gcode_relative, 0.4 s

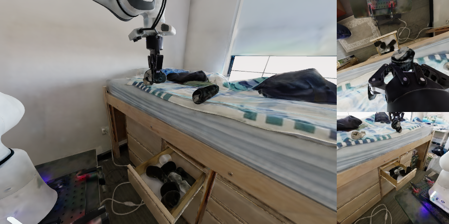R 514 91 60, 2 0 -100, 12 99 0, 46. Camera 253 -428 120, 52 76 -39, 84 -54 6

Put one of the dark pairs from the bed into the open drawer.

G91 G1 X-31.8 Y-20.8 Z-25.6 A0.1 B-0.3 C0.8 S5.9
